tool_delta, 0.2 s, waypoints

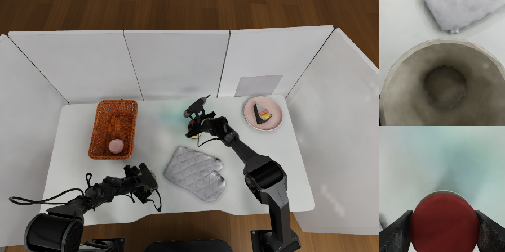R 33 906 428, -34 87 36, 73 0 68, 51. L -175 940 175, 35 91 24, 55 1 -84, 88. Camera 1006, 1 91 42, 100 -1 0

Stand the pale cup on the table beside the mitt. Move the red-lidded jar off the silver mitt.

R503500497500500500531 L498501497499500499512
